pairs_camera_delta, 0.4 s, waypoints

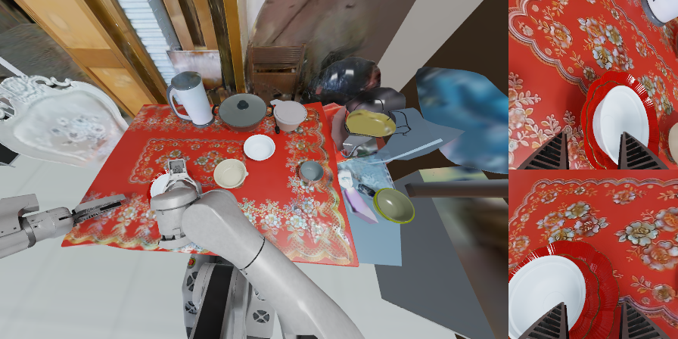R -267 56 550, -40 -6 91, 91 -15 39, 49. L -502 118 522, 43 -21 88, 69 -56 -46, 48. Base. Camera 632, -3 -46 -89

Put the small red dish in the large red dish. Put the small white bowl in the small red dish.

R: position x=+6 y=+6 z=-6 rotation rx=+0.8 ry=+0.3 rz=+0.8 grip=+2 | L: position x=+1 y=+0 z=+1 rotation rx=+0.1 ry=+0.1 rz=-0.1 grip=+2 | base forward=+0 left=+0 turn_left=-0.1
